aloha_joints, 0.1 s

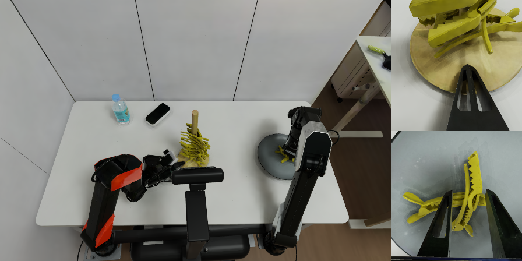R joints -12 118 -98 72 -10 118, 311 -428 44, -16 -16 -97, -76 65 2, 29. L joints -43 118 -18 -82 -12 8, 285 37 15, 54 -76 -37, -82 -57 -2, 0. Camera -151 5 953, 54 -2 -84, -1 -100 2
[-0.757, 2.056, -0.313, -1.427, -0.207, 0.138, 0.00, -0.207, 2.065, -1.708, 1.258, -0.172, 2.052, 0.31]

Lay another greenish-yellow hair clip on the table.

[-0.754, 2.076, -0.299, -1.391, -0.208, 0.137, 0.00, -0.205, 2.066, -1.643, 1.199, -0.172, 2.051, 0.31]
